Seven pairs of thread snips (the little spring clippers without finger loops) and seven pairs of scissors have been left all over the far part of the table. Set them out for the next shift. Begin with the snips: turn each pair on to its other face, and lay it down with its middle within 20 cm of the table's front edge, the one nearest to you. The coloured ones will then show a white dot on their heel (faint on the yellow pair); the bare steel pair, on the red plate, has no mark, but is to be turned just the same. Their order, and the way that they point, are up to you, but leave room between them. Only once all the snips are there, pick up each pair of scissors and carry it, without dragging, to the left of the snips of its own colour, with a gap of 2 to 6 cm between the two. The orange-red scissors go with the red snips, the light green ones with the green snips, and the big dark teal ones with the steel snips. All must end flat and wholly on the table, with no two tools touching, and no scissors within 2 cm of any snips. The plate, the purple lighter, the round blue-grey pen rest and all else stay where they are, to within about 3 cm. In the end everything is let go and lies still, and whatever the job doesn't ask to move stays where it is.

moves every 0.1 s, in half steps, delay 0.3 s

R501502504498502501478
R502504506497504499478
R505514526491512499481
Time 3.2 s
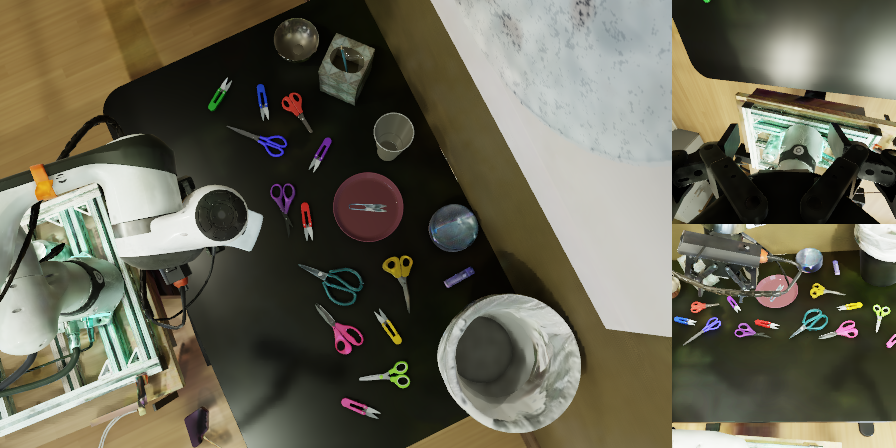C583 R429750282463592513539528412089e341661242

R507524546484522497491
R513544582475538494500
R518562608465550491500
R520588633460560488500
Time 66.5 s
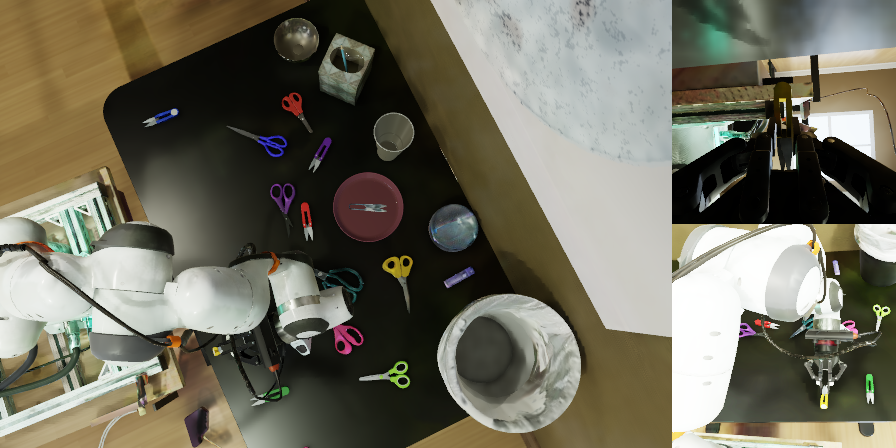C583 R426828212413536467534495406019e420704246

R539560510504508501490
R541562509504508499490e527572512
R541566509504508494490e525566511
R541566509506506492490
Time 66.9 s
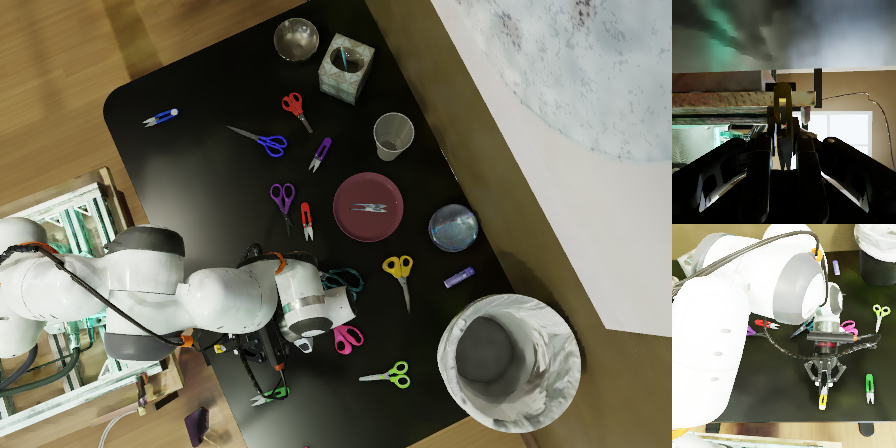C583 R428832213412535468534499406019e423709246

R541566509505504490490
R543570509506504485490
R541570507505504484490
R541574509506504481490
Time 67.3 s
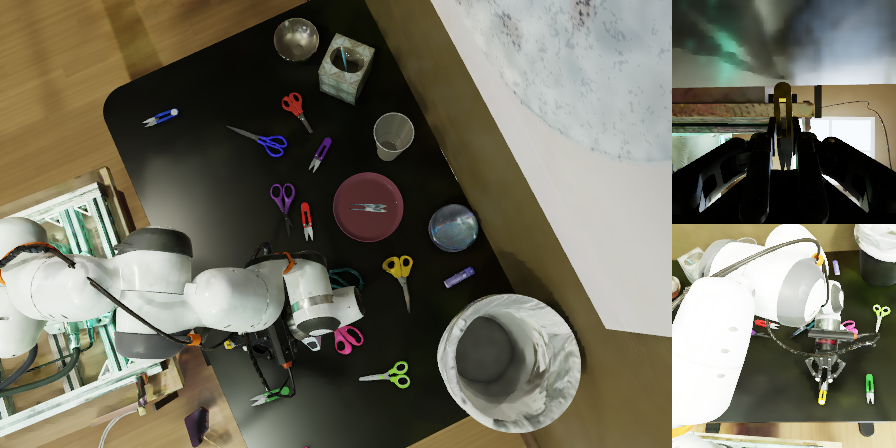C583 R433837215412537470532500405019e424713246

R536576507507502483490
R529574505507502483490
R524572502506504485490
R520572502506504485490
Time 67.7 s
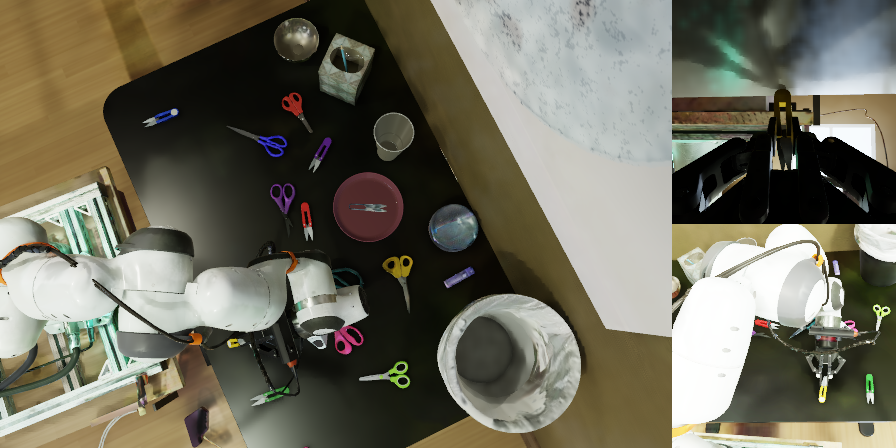C583 R437839216414542471532500405019e425714246

R515568499504504488490
R512566498505504490490
R509562497504504492490
R508560497504504492490
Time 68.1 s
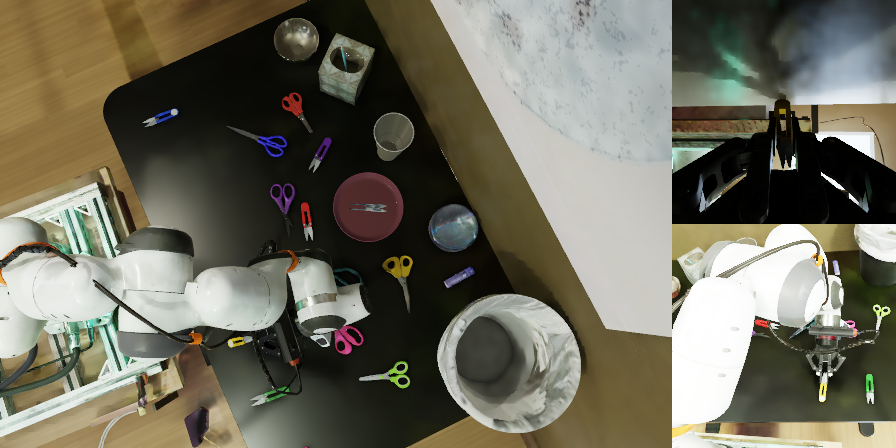C583 R439841217416546471533500406018e425714246

R508560497504504492490
R508560497504504492490
R502554495502504495490
R502548493
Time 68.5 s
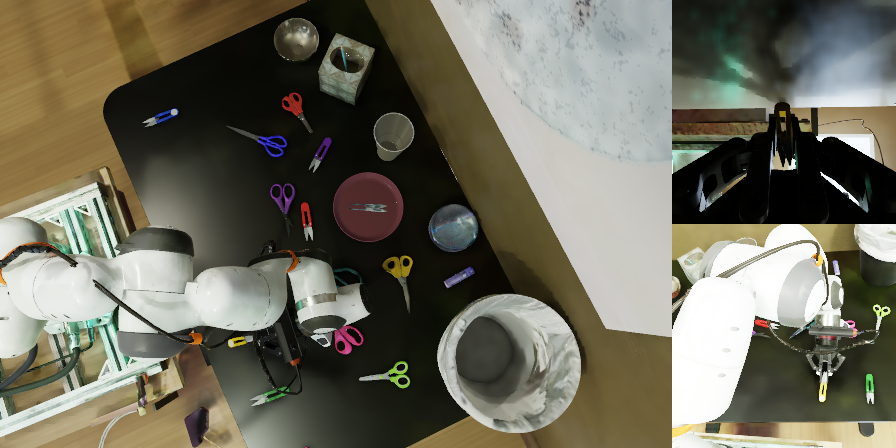C583 R440842217417547471533500406018e425715246

R502536493
R502520495
R506510498
R506510498
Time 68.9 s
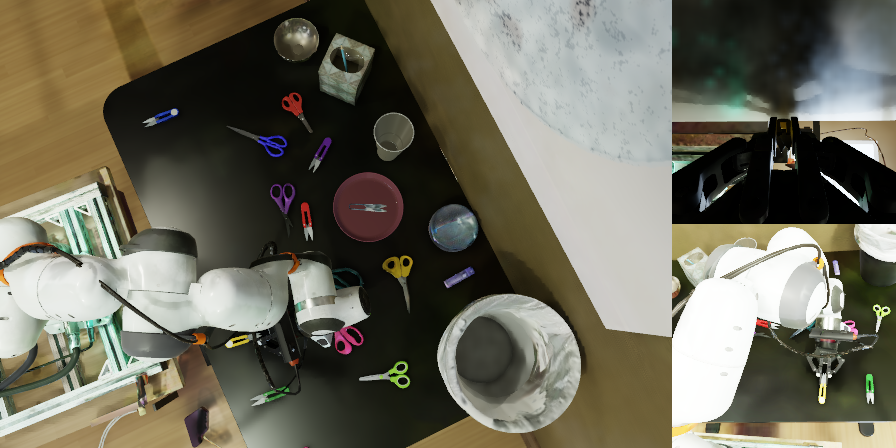C583 R440848217417549473531500405018e426717246

R506510498
R502504499
R496498499
R496498499500498500516
R496496499500498500516
R496494499500498500516
